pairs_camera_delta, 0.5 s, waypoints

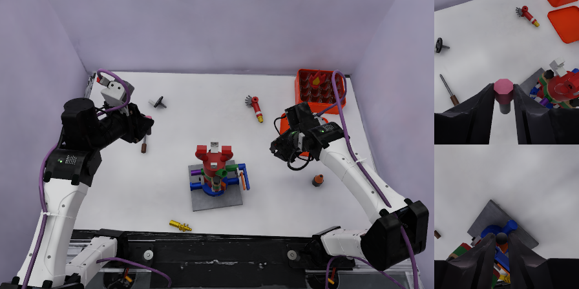R 182 16 909, -9 3 100, 61 79 3, 13. L -185 -66 770, 54 -51 67, 84 36 -39, 20. Camera 965, 0 -51 -86

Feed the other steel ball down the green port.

R: position x=-63 y=+34 z=-51 rotation rx=+5.6 ry=-12.3 rz=+2.5 grip=-13 | L: position x=+0 y=+0 z=+0 rotation rx=-0.1 ry=-0.1 rz=+0.1 grip=-20
